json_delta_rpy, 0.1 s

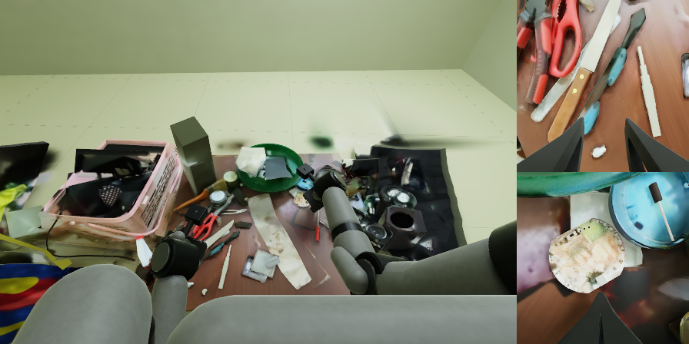R 591 -124 27, 38 13 -92, 56 -82 11, 0. L 374 223 96, 40 -16 -90, -37 -93 0, 33. Base. Camera 64 58 725, 69 0 -72, 0 -100 0

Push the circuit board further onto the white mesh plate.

{"right": {"position": {"x": 1.2, "y": -2.1, "z": 0.2}, "rotation": {"roll": -0.5, "pitch": -0.3, "yaw": -0.5}}, "left": {"grip": 0.38}}
